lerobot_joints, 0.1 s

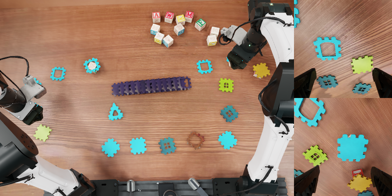R joints -4 129 108 -69 -1 -49, 435 -282 83, 0 0 -100, 71 -71 -1, 81. L joints 36 109 74 -58 -1 71, 260 452 70, -4 -2 -100, -56 -83 4, 79. Camera 34 33 887, 31 2 -95, -2 -100 -3
{"right_j1.pos": -3.8, "right_j2.pos": 128.8, "right_j3.pos": 108.3, "right_j4.pos": -69.3, "right_j5.pos": -0.5, "right_j6.pos": -49.3, "right_grip.pos": 85, "left_j1.pos": 36.5, "left_j2.pos": 108.5, "left_j3.pos": 73.6, "left_j4.pos": -57.7, "left_j5.pos": -0.8, "left_j6.pos": 71.3, "left_grip.pos": 83}

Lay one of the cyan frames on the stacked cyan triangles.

{"right_j1.pos": -3.8, "right_j2.pos": 128.8, "right_j3.pos": 108.3, "right_j4.pos": -69.3, "right_j5.pos": -0.5, "right_j6.pos": -49.3, "right_grip.pos": 84, "left_j1.pos": 37.2, "left_j2.pos": 108.5, "left_j3.pos": 74.6, "left_j4.pos": -57.1, "left_j5.pos": -1.0, "left_j6.pos": 71.0, "left_grip.pos": 84}
